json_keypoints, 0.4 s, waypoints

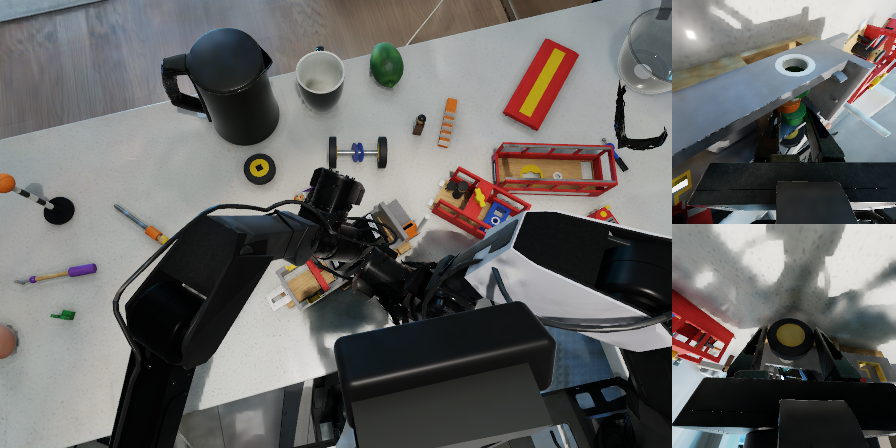R 251 -80 49, 27 -2 -96, -36 93 -11, 60. L 322 -51 50, -3 -61 -79, 29 -76 58, 30. Camera 169 52 816, 26 -5 -96, -18 -98 0
{"right": {"points": [218.6, -78.4, 164.7, 265.2, -117.1, 53.8, 236.9, -43.4, 44.6]}, "left": {"points": [325.1, 22.7, 144.9, 329.0, -69.9, 64.7, 314.7, -32.1, 35.8]}}

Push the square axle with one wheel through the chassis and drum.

{"right": {"points": [227.4, -75.6, 165.6, 268.1, -93.6, 52.5, 254.7, -58.0, 48.5]}, "left": {"points": [325.5, 23.1, 144.5, 323.8, -58.8, 56.3, 318.0, -43.7, 44.6]}}
